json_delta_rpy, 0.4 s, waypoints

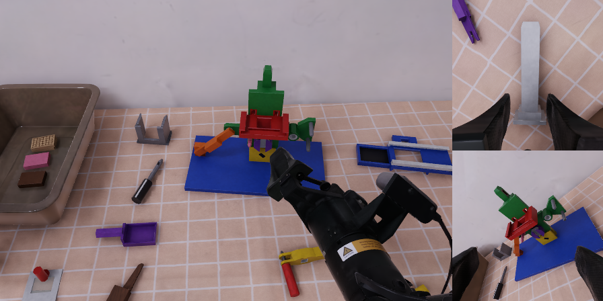R 325 -81 157, 95 19 -23, -2 -73 -69, 100. L 258 430 60, -11 12 -99, 79 62 -2, 38. Camera 14 18 543, 68 2 -73, -1 -100 -3

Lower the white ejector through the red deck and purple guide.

{"right": {"position": {"x": 0.0, "y": 0.0, "z": -0.1}, "grip": 1.00}, "left": {"position": {"x": -1.7, "y": 3.9, "z": -29.8}, "rotation": {"roll": 0.2, "pitch": -0.8, "yaw": -0.3}, "grip": 0.37}}
